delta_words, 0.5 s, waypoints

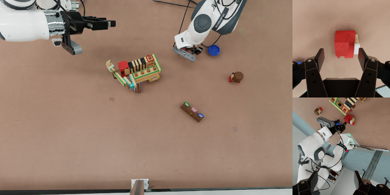R -130 610 506, 80 44 41, -60 51 62, 71. L 245 955 608, 5 96 28, -87 -10 49, 64. Camera 1050, 1 95 32, 100 -2 0

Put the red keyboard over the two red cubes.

R right 0 close 1 L right 1 down 43 away 9 cw 2 close 1
